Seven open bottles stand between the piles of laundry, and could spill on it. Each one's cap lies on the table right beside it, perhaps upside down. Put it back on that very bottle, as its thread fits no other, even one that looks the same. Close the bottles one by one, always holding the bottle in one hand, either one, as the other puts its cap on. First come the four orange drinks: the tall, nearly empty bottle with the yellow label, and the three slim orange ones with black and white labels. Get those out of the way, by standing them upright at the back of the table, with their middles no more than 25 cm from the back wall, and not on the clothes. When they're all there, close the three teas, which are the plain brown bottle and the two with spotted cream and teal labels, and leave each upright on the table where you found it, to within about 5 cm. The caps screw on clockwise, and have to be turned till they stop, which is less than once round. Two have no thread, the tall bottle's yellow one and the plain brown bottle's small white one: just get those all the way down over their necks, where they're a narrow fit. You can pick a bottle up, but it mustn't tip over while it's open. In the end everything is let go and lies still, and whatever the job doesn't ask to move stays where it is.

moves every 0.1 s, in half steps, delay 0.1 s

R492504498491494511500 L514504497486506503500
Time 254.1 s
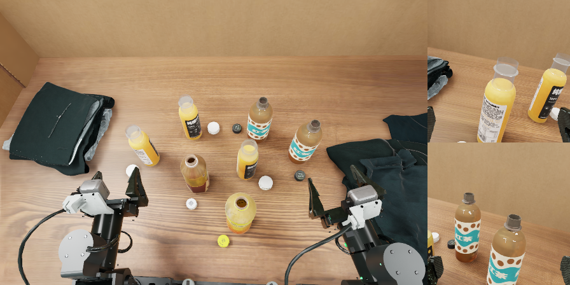C563 R551633294476499597596486523092 L435638300500506600598482501092

R484506499479490519500 L528508496474512505500
R472506496462484538500 L547498489464520508500
R459490490453478555500 L557480485465526512500
R451470487450478569500 L573486476455536516484
R445470485444478575500 L586498467449544521484
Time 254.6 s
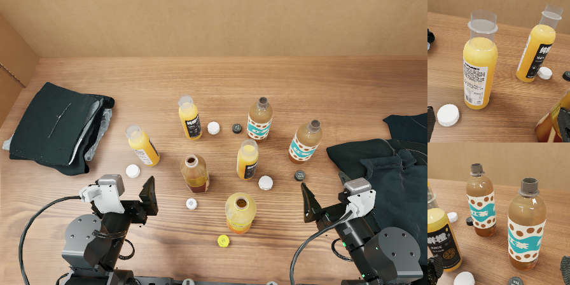C563 R547642293467523591594515530092 L446647296515540590598485490084

R445474487438484577500 L598504463447548521478
R445474487434488578500 L602506462447548521484
R447474487430494576500 L598506467449542521493
R447474487426496574500 L594506469451536519500
R449472489426502568500 L575500480465522512500
